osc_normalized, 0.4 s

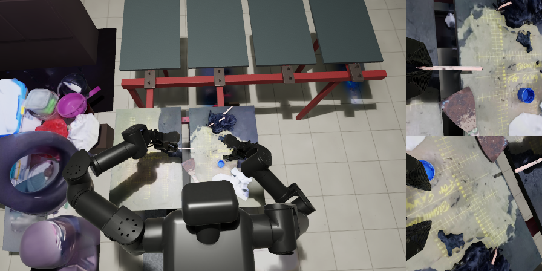R 373 -132 65, 21 40 -89, 88 -48 -1, 47. L 404 142 75, 0 -43 -90, -100 8 -3, 5. Camera 63 14 1337, 31 -2 -95, -4 -100 1

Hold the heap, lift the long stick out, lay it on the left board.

[-0.204, 0.050, -0.058, -0.045, 0.013, -0.072, -0.14, -0.195, 0.289, -0.060, 0.050, 0.020, -0.003, 1.00]
